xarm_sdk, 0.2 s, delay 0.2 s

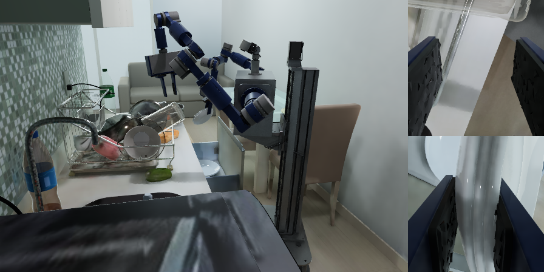R 272 -350 62, 17 -14 -98, 75 -62 22, 15. L 370 203 295, -13 0 -99, -81 -58 11, 38. Camera 37 1488 573, 13 -93 -34, -99 -14 0
right.set_servo_cartesian([272.2, -349.8, 62.5, 167.4, 0.1, 50.4])
right.set_gripper_position(148)
left.set_servo_cartesian([369.7, 202.8, 295.1, 173.8, 4.2, -54.8])
left.set_gripper_position(378)

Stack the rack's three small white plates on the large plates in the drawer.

right.set_servo_cartesian([287.3, -370.8, -54.2, 156.7, 0.3, 37.3])
right.set_gripper_position(0)
left.set_servo_cartesian([394.1, 283.2, 228.6, 176.8, 14.5, -38.8])
left.set_gripper_position(377)
